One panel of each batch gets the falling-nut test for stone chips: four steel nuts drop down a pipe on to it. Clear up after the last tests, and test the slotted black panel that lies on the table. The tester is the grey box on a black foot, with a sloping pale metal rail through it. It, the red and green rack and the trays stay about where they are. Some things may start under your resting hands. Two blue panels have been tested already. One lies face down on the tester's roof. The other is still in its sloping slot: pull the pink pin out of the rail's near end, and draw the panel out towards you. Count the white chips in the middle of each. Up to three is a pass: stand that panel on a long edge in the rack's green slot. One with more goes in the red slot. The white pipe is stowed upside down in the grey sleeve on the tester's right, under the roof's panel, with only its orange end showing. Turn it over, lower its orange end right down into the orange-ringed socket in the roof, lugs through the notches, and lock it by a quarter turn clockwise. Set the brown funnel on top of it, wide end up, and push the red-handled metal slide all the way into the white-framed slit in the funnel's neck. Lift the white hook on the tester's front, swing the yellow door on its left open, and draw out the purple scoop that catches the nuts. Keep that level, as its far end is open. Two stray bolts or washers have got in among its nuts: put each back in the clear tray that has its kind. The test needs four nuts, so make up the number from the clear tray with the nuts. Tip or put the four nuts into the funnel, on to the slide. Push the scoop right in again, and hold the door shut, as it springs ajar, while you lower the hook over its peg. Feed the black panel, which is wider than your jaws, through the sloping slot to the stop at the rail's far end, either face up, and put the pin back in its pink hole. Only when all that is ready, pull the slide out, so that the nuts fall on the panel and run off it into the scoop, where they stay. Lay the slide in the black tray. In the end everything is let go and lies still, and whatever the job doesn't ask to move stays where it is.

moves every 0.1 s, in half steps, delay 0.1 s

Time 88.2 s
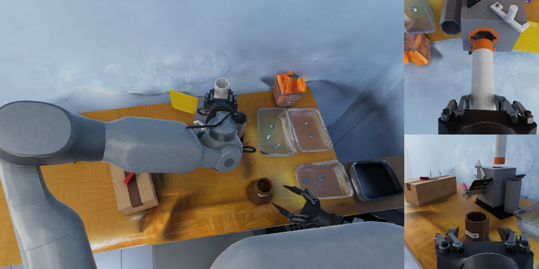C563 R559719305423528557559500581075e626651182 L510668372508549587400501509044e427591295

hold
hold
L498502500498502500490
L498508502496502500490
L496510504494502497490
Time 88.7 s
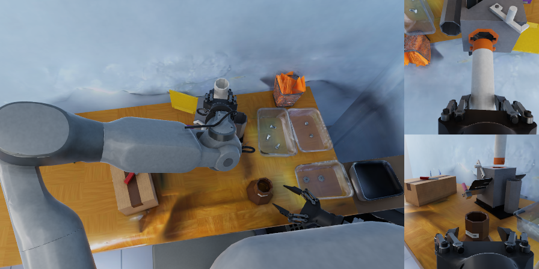C563 R559719305423528557559500581075e626651182 L510669372508550586400501509044e425592295

L498512504494502497490e478524500
L496506504e480526502
L500508502
L500508502
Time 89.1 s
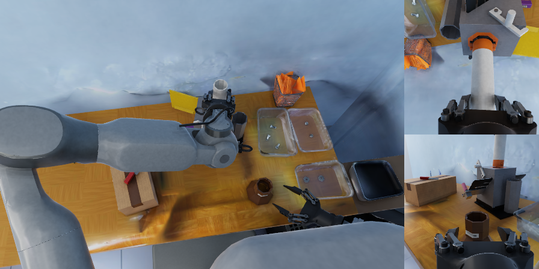C563 R559719305423528557559500581075e626651182 L510671372510552585401502510044e422595295

L500512502
L500512502
L500512500e491524505
L500512500e489528505
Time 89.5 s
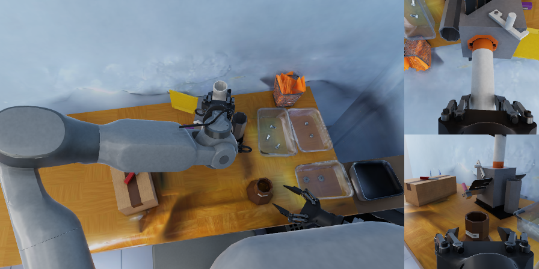C563 R559719305423528557559500581075e626651182 L509673372510552585401502510044e422597296

L500514500
L500510502
L500508502
L500510502
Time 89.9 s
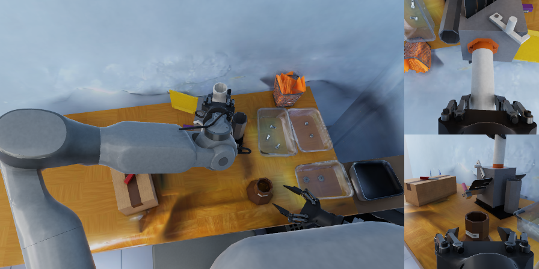C563 R559719305423528557559500581075e626651182 L509675372510552585401502510044e421601296

L502510500e494522503
L502510500e492524503
L500510500
L500510500
